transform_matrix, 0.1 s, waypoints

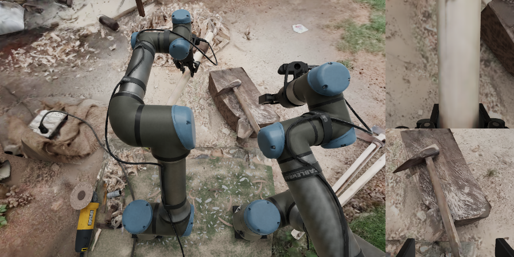R 376 -285 429, 47 0 -88, 0 -100 0, 88. L 684 52 271, 3 -7 -100, -36 -93 5, 43. Camera -82 12 1035, 50 2 -87, 1 -100 -2
right matrix: 0.881 0.003 0.473 0.376 0.005 -1.000 -0.001 -0.285 0.473 0.003 -0.881 0.429; gripper: 0.088
left matrix: 0.931 -0.365 0.034 0.684 -0.362 -0.930 -0.071 0.052 0.057 0.054 -0.997 0.271; gripper: 0.043

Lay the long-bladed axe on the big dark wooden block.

left matrix: 0.990 -0.125 0.057 0.681 -0.124 -0.992 -0.032 -0.086 0.061 0.025 -0.998 0.277; gripper: 0.004
